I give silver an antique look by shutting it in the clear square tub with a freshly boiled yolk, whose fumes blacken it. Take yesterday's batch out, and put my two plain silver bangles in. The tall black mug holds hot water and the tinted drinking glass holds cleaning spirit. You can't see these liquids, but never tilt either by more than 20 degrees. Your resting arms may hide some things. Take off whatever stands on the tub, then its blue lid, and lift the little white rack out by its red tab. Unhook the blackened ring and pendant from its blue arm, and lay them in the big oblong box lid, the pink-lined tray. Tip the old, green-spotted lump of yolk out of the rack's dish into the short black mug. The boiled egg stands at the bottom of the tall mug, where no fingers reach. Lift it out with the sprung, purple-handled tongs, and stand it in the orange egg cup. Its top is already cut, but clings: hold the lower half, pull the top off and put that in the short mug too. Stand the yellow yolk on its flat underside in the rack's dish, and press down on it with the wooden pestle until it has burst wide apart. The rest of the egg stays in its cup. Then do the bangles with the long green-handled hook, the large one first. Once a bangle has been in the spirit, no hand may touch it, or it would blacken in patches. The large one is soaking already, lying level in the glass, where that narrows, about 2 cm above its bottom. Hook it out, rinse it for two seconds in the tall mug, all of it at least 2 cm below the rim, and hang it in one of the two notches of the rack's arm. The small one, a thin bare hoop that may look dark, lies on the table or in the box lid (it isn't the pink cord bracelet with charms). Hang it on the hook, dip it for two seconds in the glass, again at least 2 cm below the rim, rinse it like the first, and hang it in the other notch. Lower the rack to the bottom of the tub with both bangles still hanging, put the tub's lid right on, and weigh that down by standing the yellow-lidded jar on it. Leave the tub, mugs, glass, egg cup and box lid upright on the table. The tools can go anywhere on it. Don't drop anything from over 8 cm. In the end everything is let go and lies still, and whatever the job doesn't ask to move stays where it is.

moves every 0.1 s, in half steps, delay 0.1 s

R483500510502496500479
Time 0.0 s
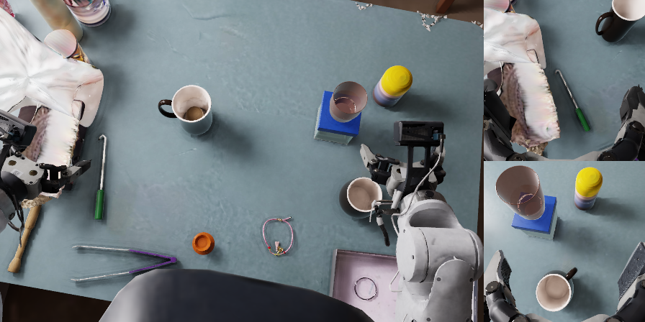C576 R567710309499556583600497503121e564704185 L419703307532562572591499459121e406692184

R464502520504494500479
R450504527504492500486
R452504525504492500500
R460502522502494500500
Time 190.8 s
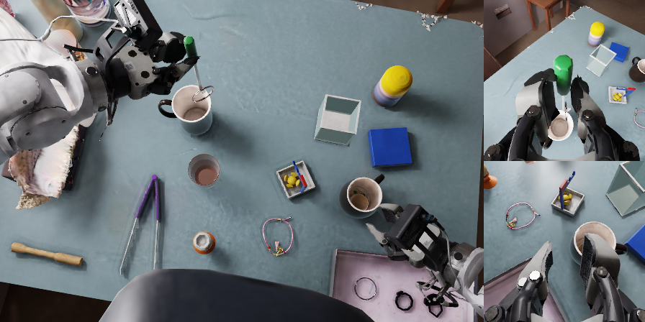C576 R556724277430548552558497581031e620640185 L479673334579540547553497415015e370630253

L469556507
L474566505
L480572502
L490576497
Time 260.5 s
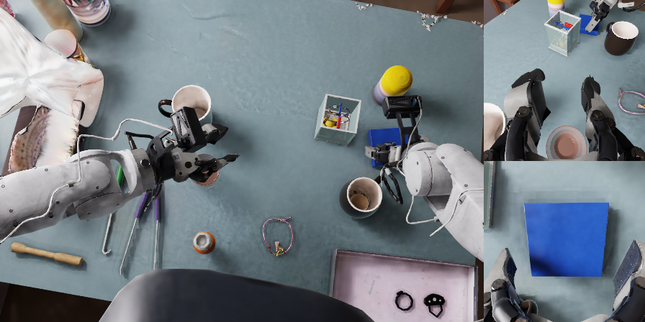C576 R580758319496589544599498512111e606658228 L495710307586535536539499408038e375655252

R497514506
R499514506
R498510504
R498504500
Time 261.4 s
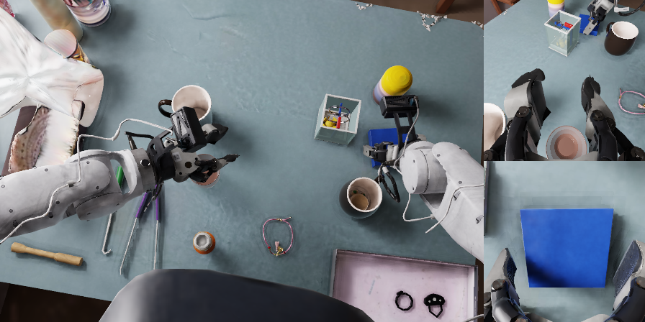C576 R580761320496590544599498512106e604659230 L495710307586535536539499408038e375655252

R500500500500500500460
R500498502500500500460
R500498502500500500460
R500498500500500500460
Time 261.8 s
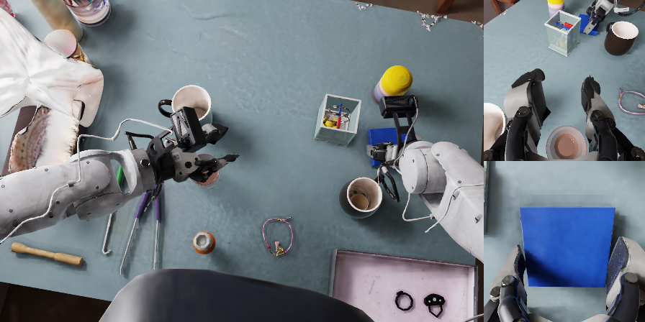C576 R580761320496590544599498512091e604659230 L495710307586535536539499408038e375655252

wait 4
R500472502
R500446502
R495412507502508502490
R487394507502514502490
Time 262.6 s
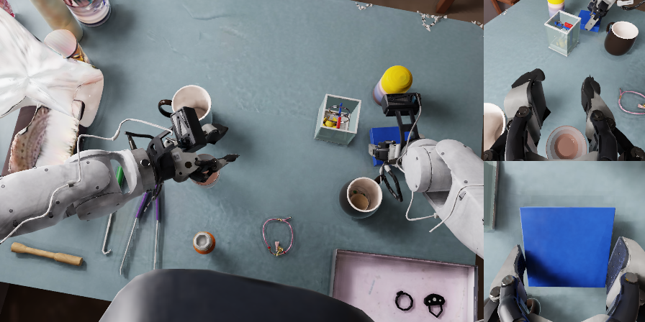C576 R580752319497590543600498510091e606655229 L495710307586535536539499408038e375655252

R473384509502514502490
R467386509502514500490
R447420509504512500490e497494508
R431454509504510502490e486512520
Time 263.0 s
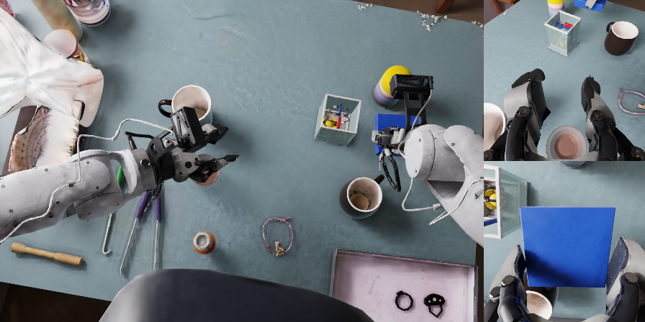C576 R574732320503590544600497498091e608650228 L495710307586535536539499408038e375655252

R424480502500508504490
R426490502500508502490
R432494505500508500490
R436500503500506502490
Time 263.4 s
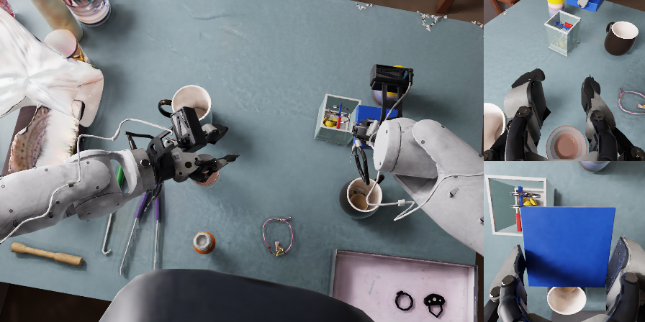C576 R561729320506590544600498491091e605652233 L495710307586535536539499408038e375655252

R450500503
R466500501500502500490
R472500501500504500490
R476502502
